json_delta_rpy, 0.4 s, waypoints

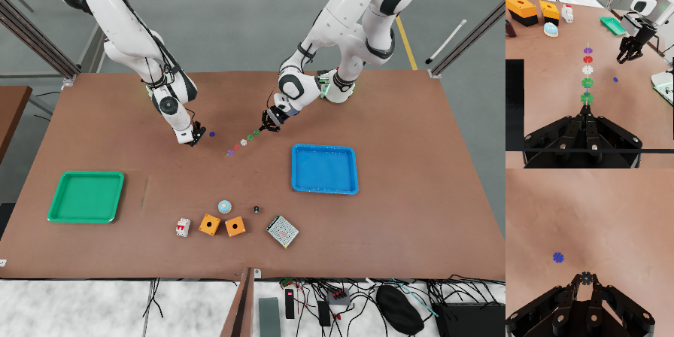R 325 -294 63, -9 -2 -100, 86 -50 -7, 30. L 294 62 109, 16 -66 -74, -70 -60 38, 2. Camera 848 29 1043, -34 -1 -94, 0 100 -1

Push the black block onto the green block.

{"right": {"position": {"x": 68.5, "y": 58.6, "z": 22.6}, "rotation": {"roll": 3.0, "pitch": 8.9, "yaw": 30.3}, "grip": 0.00}, "left": {"position": {"x": -0.1, "y": 0.0, "z": 0.0}, "rotation": {"roll": 0.0, "pitch": 0.0, "yaw": 0.1}, "grip": 0.00}}
